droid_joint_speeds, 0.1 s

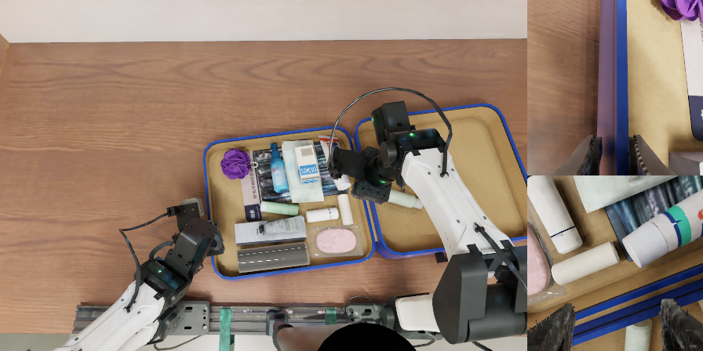R joints 9 91 65 -59 -10 -66, 284 -179 124, 7 17 -98, 96 -27 2, 51. L joints -35 50 7 -7 -12 -44, 206 160 44, 64 -16 -75, 13 -94 31, 15. Camera 18 16 914, 34 2 -94, 1 -100 -2

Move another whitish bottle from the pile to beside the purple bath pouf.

[-0.53, 0.06, 0.02, -0.04, -0.01, -0.43, 0.46, 0.00, 0.00, 0.00, 0.00, 0.00, 0.00, 0.92]
